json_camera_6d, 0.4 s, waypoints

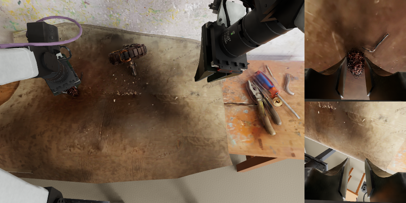R 122 -61 440, -34 17 93, 94 5 33, 29. L -277 -49 628, -24 1 97, 85 -48 22, 33. Camera 550, -4 -46 -89
{"right": {"position": [0.122, -0.061, 0.440], "rotation": [-0.013, -0.985, 0.172, 0.942, 0.046, 0.333], "gripper": 0.029}, "left": {"position": [-0.277, -0.049, 0.628], "rotation": [-0.468, -0.877, -0.111, 0.850, -0.481, 0.216], "gripper": 0.033}}

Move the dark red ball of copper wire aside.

{"right": {"position": [0.122, -0.061, 0.440], "rotation": [-0.019, -0.986, 0.167, 0.942, 0.039, 0.333], "gripper": 0.029}, "left": {"position": [-0.266, -0.055, 0.604], "rotation": [-0.357, -0.930, -0.087, 0.917, -0.366, 0.155], "gripper": 0.000}}
